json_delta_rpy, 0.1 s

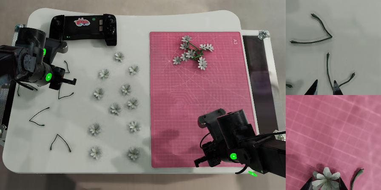R 217 -213 16, 27 13 -95, 37 -93 -2, 28. L 415 231 56, 32 -11 -94, -31 -95 0, 17. Camera 0 -4 845, 42 -2 -91, -2 -100 1

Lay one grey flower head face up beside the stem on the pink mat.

{"right": {"position": {"x": -0.1, "y": -0.1, "z": -0.6}, "rotation": {"roll": -0.2, "pitch": 0.1, "yaw": 0.0}, "grip": 0.39}, "left": {"grip": 0.19}}
